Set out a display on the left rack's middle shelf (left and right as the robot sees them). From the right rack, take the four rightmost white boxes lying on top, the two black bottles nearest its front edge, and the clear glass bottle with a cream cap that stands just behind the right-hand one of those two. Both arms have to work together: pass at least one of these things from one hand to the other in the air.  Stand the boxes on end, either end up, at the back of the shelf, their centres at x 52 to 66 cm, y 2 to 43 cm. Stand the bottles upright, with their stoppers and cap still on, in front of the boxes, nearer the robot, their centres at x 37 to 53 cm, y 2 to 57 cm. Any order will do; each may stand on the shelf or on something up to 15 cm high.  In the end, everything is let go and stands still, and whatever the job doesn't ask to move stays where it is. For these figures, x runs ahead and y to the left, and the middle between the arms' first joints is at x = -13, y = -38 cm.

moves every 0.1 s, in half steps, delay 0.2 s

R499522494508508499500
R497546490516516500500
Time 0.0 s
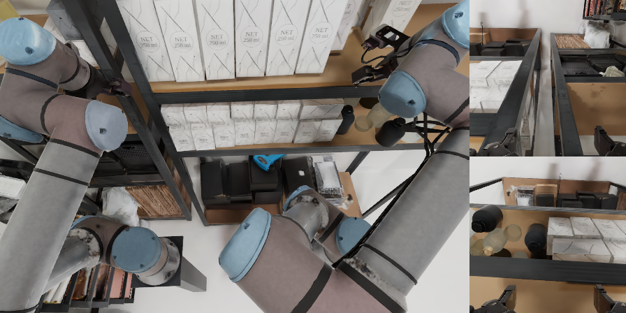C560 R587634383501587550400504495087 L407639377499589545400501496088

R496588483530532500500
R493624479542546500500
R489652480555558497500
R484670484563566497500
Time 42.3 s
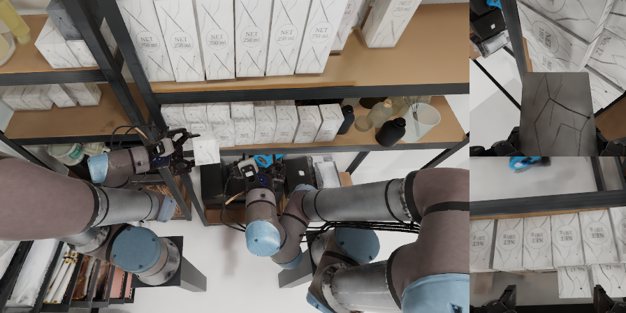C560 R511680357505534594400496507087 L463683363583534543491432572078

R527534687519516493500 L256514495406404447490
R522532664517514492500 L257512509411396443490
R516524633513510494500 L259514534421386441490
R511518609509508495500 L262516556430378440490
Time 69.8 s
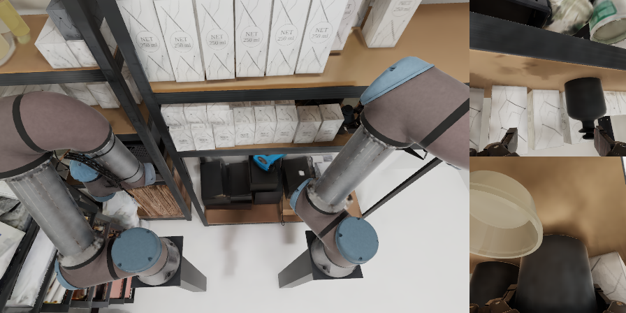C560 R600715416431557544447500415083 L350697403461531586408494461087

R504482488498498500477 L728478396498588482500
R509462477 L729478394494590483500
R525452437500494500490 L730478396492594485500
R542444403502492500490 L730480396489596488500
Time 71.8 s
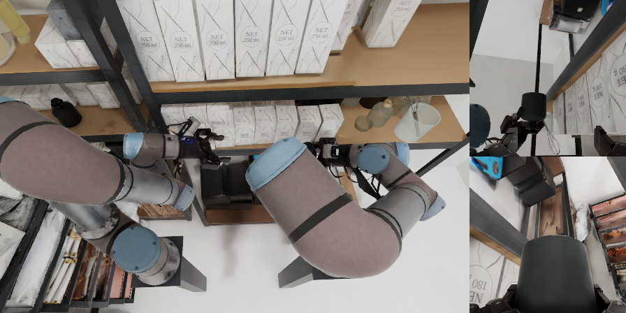C560 R549710369426558534458500409082 L491691366589542519478502598087

R358498491502478502490 L583494499502518500500
R390496495502482502490 L555496499502512500500
R424498496502488502490 L532496500500508500500
R450498497500492500490 L518498500
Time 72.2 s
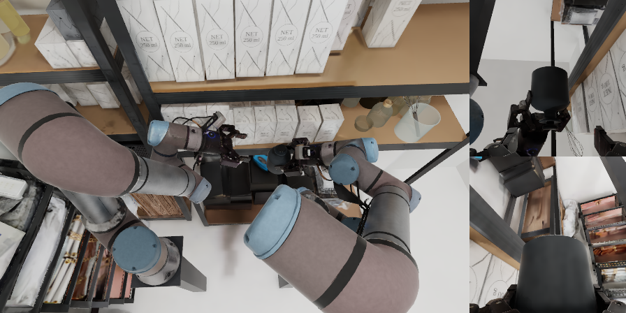C560 R528711368423558526468500405082 L507690366590542508491500600087

R470498498 L510498501
R484498500 L506498503
R492498501
R496498501
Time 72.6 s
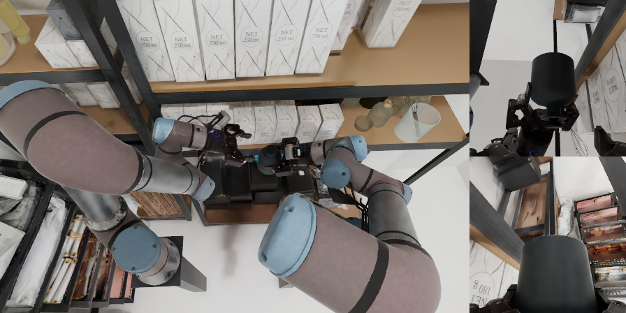C560 R520711367422558523472500404082 L510690366590543506493501600087

hold
hold
hold
hold
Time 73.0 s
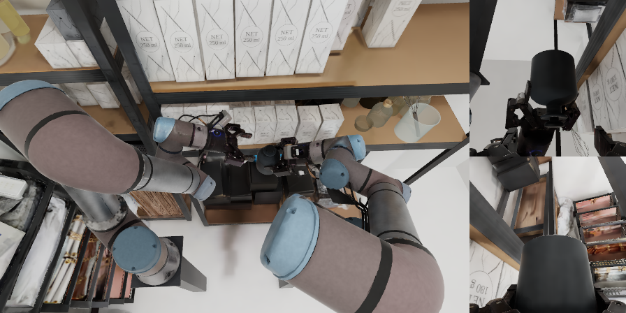C560 R520711367422558522472500404082 L510689366590542505494501600087

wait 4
L522512501500498500477
L548524503500498500477
L568534503500500500477
L584538505
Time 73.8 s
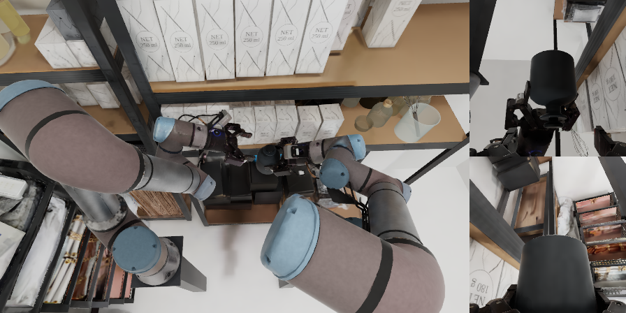C560 R520710367422558522472500404082 L511690366590542506493501600087

L582536505502500500491
L576534504
L558526502
L542518500
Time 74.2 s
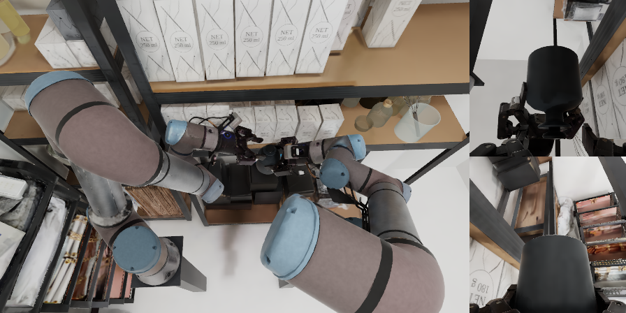C560 R520710367422558523472500404082 L519694367590542506493500600064

L528512500500500500461
L518506500500500500461
L510504499500500500461
L504500499
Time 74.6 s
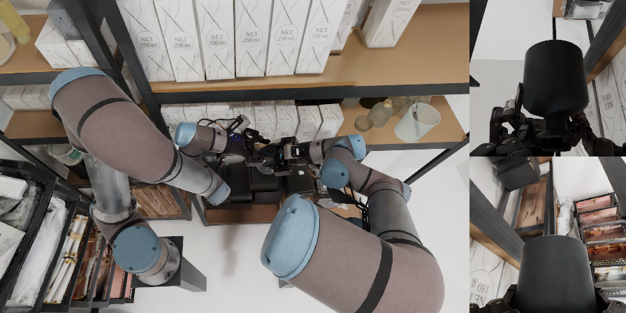C560 R520710367422558523472500404082 L525696367590543506493500600064

R500500500500500502514 L502500498500502500475
R500500498500500502505 L500500498500502500479
R500500498500500502505 L500500498500502500479
R500500498500500500505 L500500498500502500479
